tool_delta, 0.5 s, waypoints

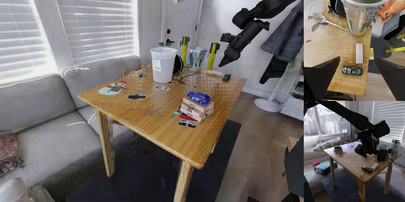R 347 193 689, -41 88 25, 49 -2 87, 86. Camera 264, 0 52 86, 100 0 0

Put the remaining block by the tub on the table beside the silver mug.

done
